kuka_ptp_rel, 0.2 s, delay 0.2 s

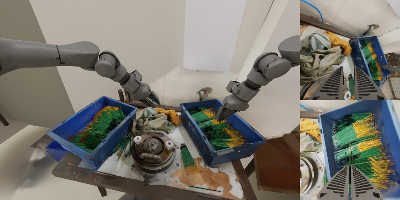R joints 45 -70 -121 -86 138 -65 -32, 395 -363 197, 22 14 -97, -2 -99 -14, 3. L joints -31 51 107 -100 -152 33 26, 444 -12 258, 31 -59 -75, -19 -81 56, 31. Base. Camera -116 26 636, 85 -1 -53, 0 -100 2

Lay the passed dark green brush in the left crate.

R: PTP_REL {A1 -0.08, A2 -0.81, A3 0.20, A4 -3.77, A5 2.00, A6 3.61, A7 -0.45}
R: GRIP(0.0)
L: GRIP(32.2)
